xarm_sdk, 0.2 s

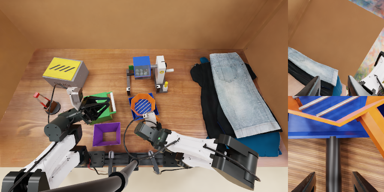R 170 -80 30, 58 14 -80, 25 -97 1, 39. L 179 93 315, 27 -92 29, -86 -9 50, 32. Camera -48 -50 805, 46 0 -89, 0 -100 0
right.set_servo_cartesian([170.2, -80.3, 30.2, 179.5, -36.8, 14.5])
right.set_gripper_position(354)
left.set_servo_cartesian([179.3, 92.5, 314.8, 60.1, -54.5, 41.5])
left.set_gripper_position(285)

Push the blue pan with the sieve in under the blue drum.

right.set_servo_cartesian([169.6, -80.3, 20.2, 179.4, -34.8, 15.2])
right.set_gripper_position(363)
left.set_servo_cartesian([179.2, 92.4, 314.7, 60.2, -54.5, 41.5])
left.set_gripper_position(287)
